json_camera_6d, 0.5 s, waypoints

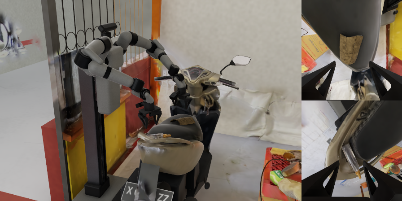R 1 129 1634, 9 93 37, 82 -28 51, 64. L 200 37 2032, -2 94 33, -77 -22 60, 89. Camera 1093, 0 -94 -34
{"right": {"position": [0.001, 0.129, 1.634], "rotation": [-0.571, -0.255, 0.781, 0.817, -0.276, 0.507], "gripper": 0.064}, "left": {"position": [0.200, 0.037, 2.032], "rotation": [-0.635, 0.244, -0.733, -0.772, -0.224, 0.595], "gripper": 0.089}}

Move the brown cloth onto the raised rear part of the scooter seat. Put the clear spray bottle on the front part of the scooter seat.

{"right": {"position": [0.015, 0.141, 1.612], "rotation": [-0.863, -0.123, 0.491, 0.494, -0.410, 0.766], "gripper": 0.052}, "left": {"position": [0.221, 0.081, 2.044], "rotation": [-0.749, 0.204, -0.630, -0.662, -0.264, 0.702], "gripper": 0.089}}
